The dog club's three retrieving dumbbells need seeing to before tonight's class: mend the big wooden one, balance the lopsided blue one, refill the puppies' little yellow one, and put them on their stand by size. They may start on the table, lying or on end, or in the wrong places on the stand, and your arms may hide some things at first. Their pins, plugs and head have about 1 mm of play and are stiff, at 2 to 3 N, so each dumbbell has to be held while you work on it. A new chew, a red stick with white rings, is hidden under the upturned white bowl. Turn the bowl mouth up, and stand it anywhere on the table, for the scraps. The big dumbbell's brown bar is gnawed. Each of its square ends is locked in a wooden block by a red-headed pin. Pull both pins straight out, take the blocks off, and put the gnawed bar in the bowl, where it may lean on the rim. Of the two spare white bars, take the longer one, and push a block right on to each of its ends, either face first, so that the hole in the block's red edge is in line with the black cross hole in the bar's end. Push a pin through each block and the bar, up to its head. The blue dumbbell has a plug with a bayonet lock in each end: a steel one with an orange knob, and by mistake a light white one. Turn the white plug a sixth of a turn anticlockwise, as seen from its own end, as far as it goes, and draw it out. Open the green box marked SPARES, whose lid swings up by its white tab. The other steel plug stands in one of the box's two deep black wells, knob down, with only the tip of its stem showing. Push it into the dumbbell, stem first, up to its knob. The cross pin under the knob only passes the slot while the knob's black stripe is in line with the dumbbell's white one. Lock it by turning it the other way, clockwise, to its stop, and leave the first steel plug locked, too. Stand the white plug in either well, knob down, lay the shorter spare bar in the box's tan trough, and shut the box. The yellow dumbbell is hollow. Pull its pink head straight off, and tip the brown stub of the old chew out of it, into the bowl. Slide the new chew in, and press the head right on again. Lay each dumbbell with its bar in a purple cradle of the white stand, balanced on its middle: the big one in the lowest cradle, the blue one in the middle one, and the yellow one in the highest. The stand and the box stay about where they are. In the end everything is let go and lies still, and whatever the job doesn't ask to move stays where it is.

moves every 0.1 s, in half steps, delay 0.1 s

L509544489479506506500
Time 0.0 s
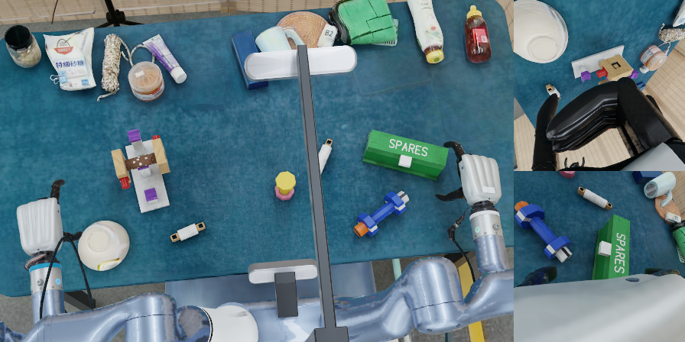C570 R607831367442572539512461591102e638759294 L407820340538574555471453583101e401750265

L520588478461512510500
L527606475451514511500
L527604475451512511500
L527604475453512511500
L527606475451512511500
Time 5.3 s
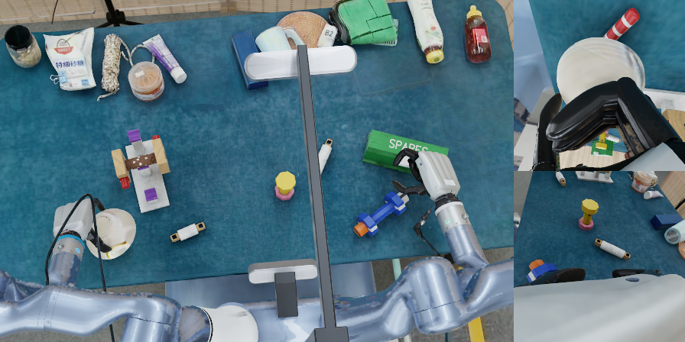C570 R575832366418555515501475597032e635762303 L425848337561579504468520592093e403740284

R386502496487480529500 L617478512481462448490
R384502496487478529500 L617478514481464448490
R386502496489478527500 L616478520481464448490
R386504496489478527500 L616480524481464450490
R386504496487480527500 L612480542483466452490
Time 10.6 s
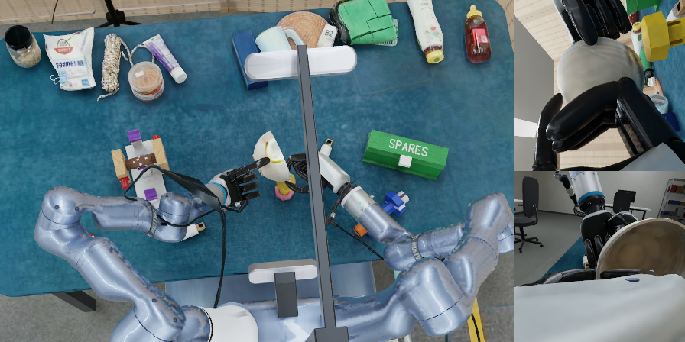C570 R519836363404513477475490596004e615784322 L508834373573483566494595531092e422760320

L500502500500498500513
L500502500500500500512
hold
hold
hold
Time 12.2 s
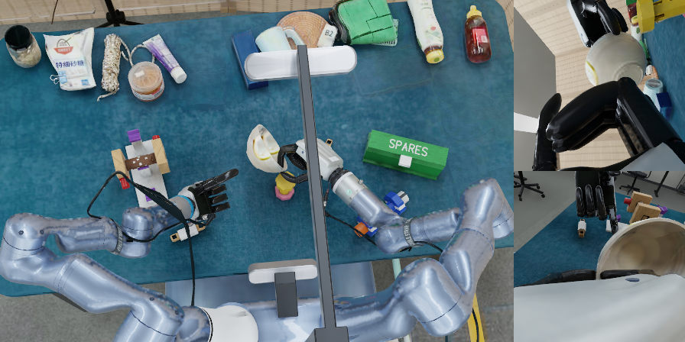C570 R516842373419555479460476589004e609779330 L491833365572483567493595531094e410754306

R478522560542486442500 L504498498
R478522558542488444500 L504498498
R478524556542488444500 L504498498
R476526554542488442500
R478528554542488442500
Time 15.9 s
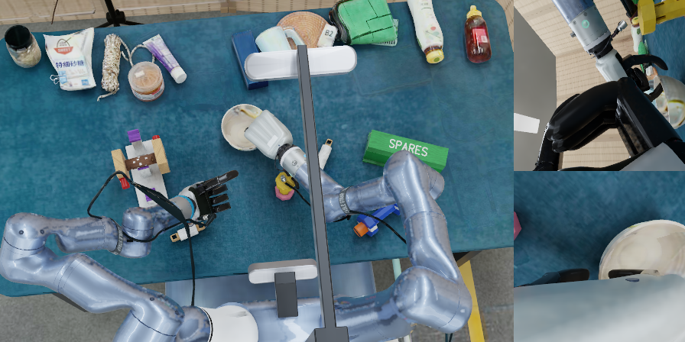C570 R508859396491598517424482562022e579776343 L492833365573483566494595531042e410753307

hold
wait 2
R494466485 L485490504508510515500
R489434469 L471480507517520528500
R490448479 L452474515525528545500
R497482494 L446472516530534556500
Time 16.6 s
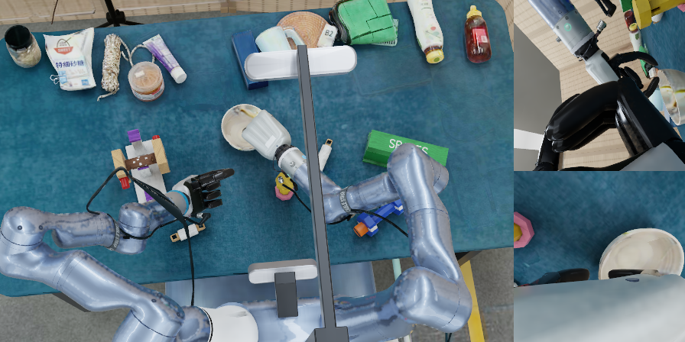C570 R506850392490598517424482562022e580772344 L487829366583491554482589543042e412745308

L441474522532538560500
L440482520528538561500
L440492520524536561500
L442496518523534563500
L442500520521532565500
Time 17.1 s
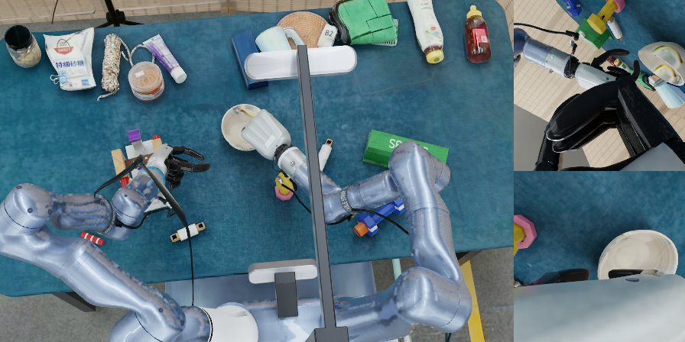C570 R507850392491598517424482562022e580770344 L472826370591532525460557572042e420727312

L442504520517532566500
L442510520513530566500
L442516520511528568500
L444524518507526569500
L442528520507524571500
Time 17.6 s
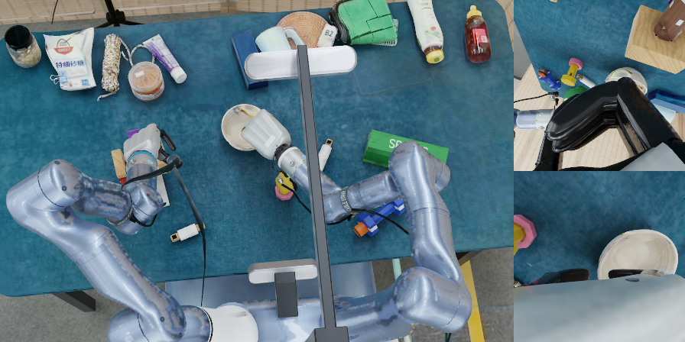C570 R507850392491598517424482562022e580770344 L457829375560580508459521589042e433724321

L442540520503522571500
L442550518501520570500
L452548515498514560500
L461544510497510550500
L479524506499506526500
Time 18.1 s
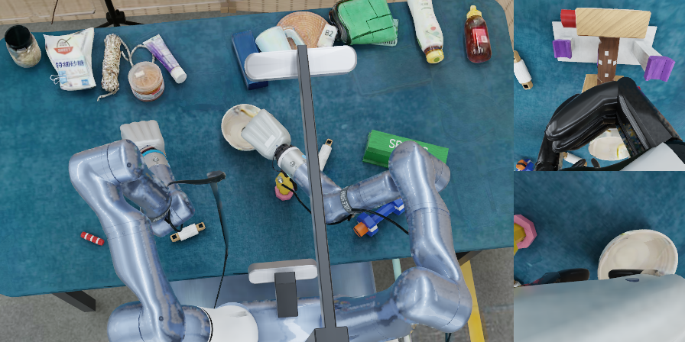C570 R507850392491598517424482562022e580770344 L443840379507600502468500595042e449735333

L494510499499502506500
hold
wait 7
L496510500
L494520499
L494524495
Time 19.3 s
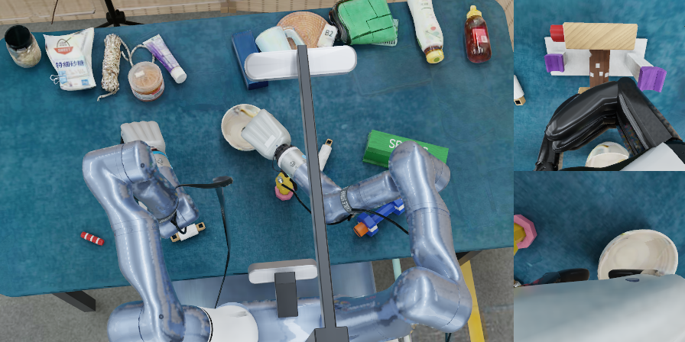C570 R507850392491598517424482562022e580770344 L441843380504600502469499595042e452740335

L498518498
L498514498
L498516498
L496516496
L498516496
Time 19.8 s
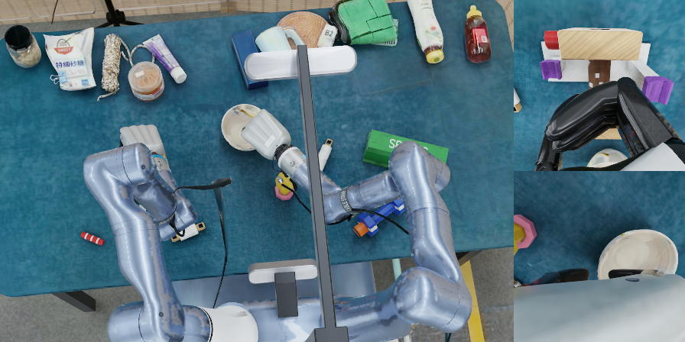C570 R507850392491598517424482562023e580770344 L440847379504600502469499595042e451744335

L498512498
L500508498
L502504498
L502504496
hold
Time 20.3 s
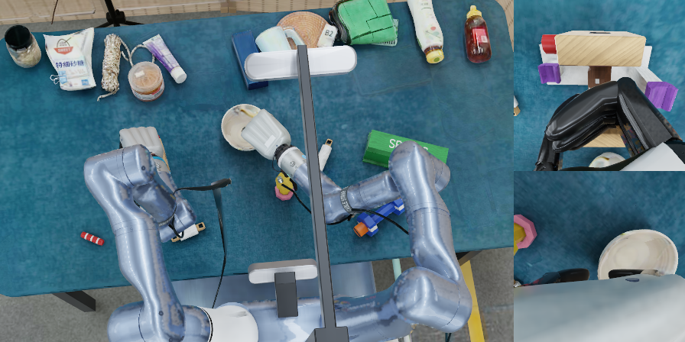C570 R507850392491598517424482562023e580770344 L440848379504600502469499595042e451746335

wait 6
R500500500500500500508 L500500500500498500460
R500500500500500500508 L500500500500498500460
R500500500500500500506 L502500500500500500482
L502500500500500500482
L502500502500500500482
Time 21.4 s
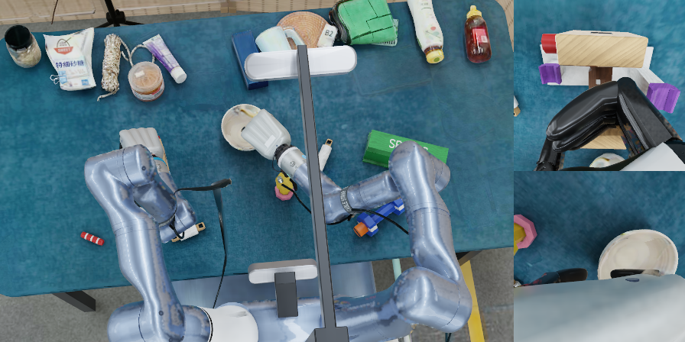C570 R507850392491598517424482562028e580770344 L440848379504600502469499595023e450744335

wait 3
L504480500
L504460498502502498490
L518438498514506483490
L531428495523510468490
L544432485531516455490
L552438479536518445490
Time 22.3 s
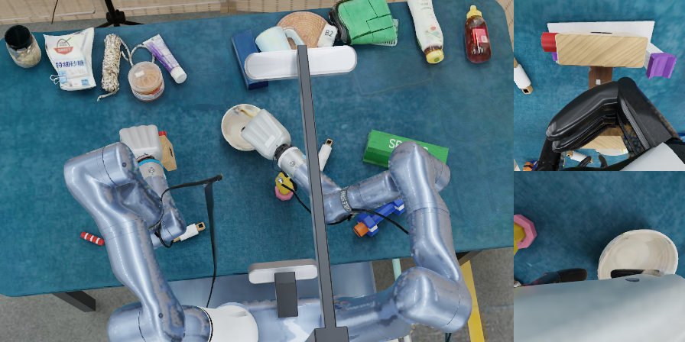C570 R507850392491598517424482562028e580770344 L447835376527595514474493596023e441740330

L559450474535524439490
L561458474533526439490
R500486498502498504500 L566466469526530440490
R498472496501498508500 L572470467523534438490
R501440492500496520500 L576478466515540439490
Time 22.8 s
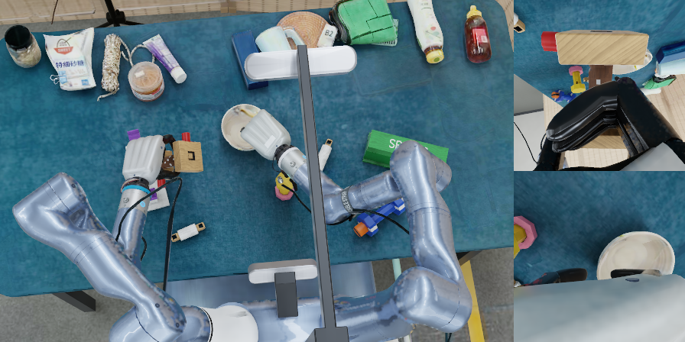C570 R506848391488598518424480561028e583769344 L465825370578558522489478597023e423750321

R498412486501492530500 L580484462508544443490
R500394480500488534500 L587492461500548448490
R501392472498482538500 L591498459493552451490
R504398458494474538500 L593512460482554460490
R510406447490470537500 L597522458473556467490
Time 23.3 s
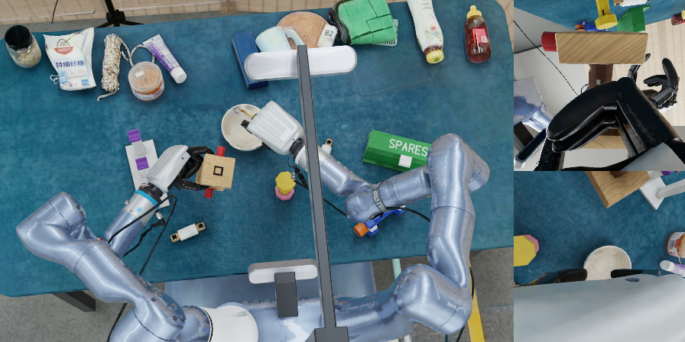C570 R505823383454589509426457552028e597761342 L487823360598511483519482596023e422764319

R515430433483462530500 L584528465474548477490
R520454424477456524500 L569532471477540486490
R525490432481462512500 L536518484488522495490
R524508444485470506500 L513506493498506500490
R515510471492484501500
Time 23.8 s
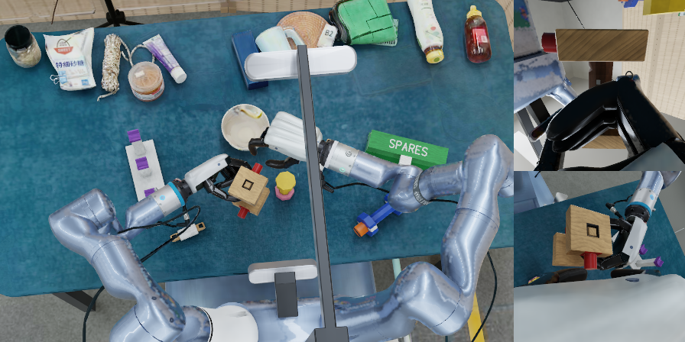C570 R508813364439574472422449536028e608753339 L500828355590495456543493590023e431771323

R506504497
hold
hold
hold
R494508501500500498500
R488518501501498494500
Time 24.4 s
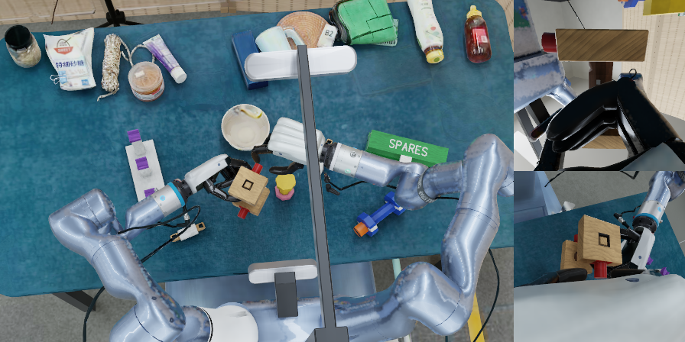C570 R508814363441575471420451535028e607753339 L500828355590495457543493590023e431771323

R490514499
R492510499
R492512501
R490514499500500498500
R490514499
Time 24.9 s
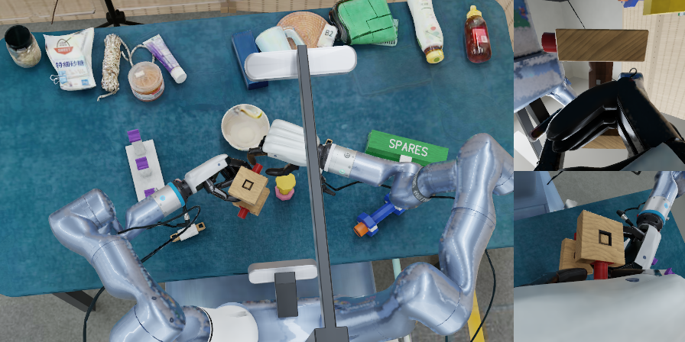C570 R506817363443577471419453534028e605754340 L500828355590494457543493590023e431771323

R492508499
R492508501
R492510501
R494508499
R496504500
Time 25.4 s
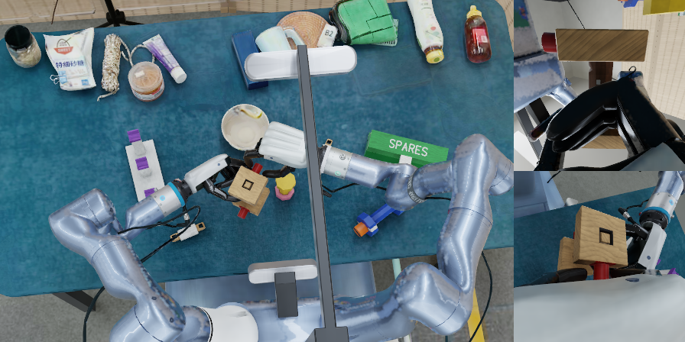C570 R505820363443577471419453534028e604756340 L500828355590494457543493590023e431771323

hold
hold
hold
R498500500500500500468
R500498500500500500468
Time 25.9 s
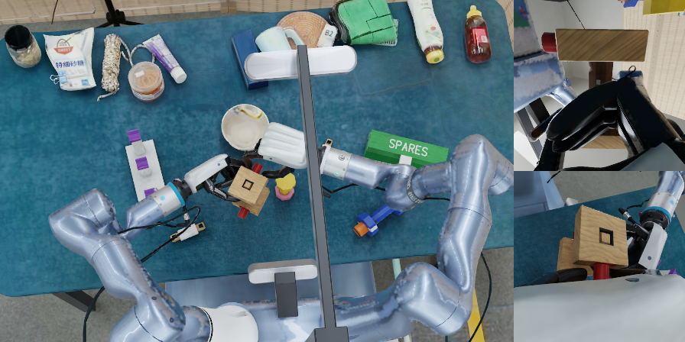C570 R504820363443577471419453534015e604757340 L500828355590495457543493590023e431771323

R500498500500500500490
R500500500500500500490
R500500500500500500490
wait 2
R503498508
R506498517
R513496528
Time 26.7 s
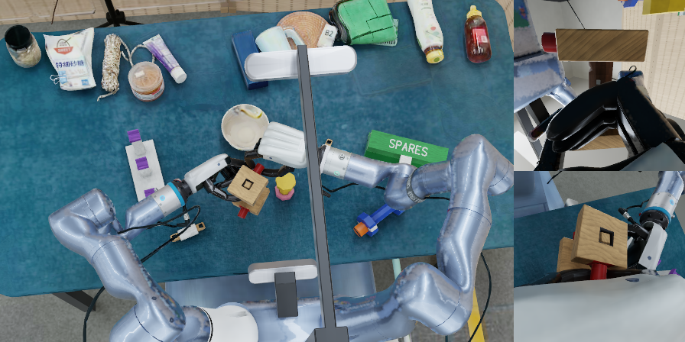C570 R505820364443577470419453534015e604757341 L500828355590494457543493590023e431771323

R518496534
R518498536
R518498536
R517498534
R517498532
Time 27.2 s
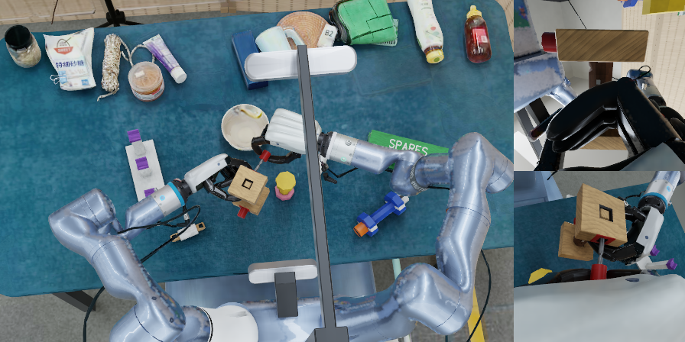C570 R509819372443577470419453534015e603755341 L500828355590495457543493590023e431771323

R520504520500500498490
R523510509500502496490
R549530495497506490490
R572546486493508487490
R591562479490510483490
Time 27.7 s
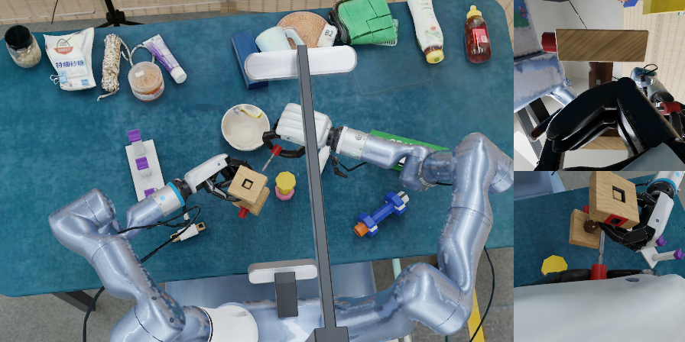C570 R518824374446579471417458538015e606755339 L500828355590495457543493590023e431771323

R595564478490512483490
R595566478490514481490
R593566476490514481490
R570576467488514479490
R548586461486516476490
